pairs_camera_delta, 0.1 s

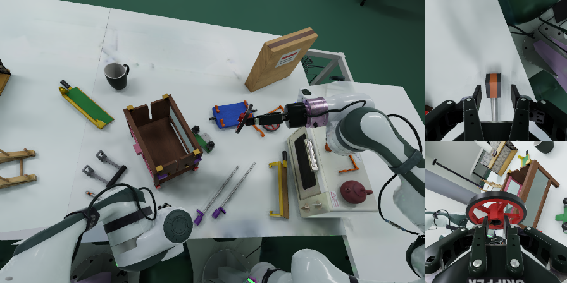R 111 -61 660, -99 13 9, 8 -13 99, 29. L -207 293 761, -39 32 86, -39 79 -47, 46. Camera 868, 19 -42 -89

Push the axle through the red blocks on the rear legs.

R: position x=+0 y=+0 z=+0 rotation rx=+0.1 ry=+0.1 rz=+0.0 grip=-29 | L: position x=+0 y=+5 z=+14 rotation rx=+0.7 ry=-0.1 rz=-0.9 grip=-1
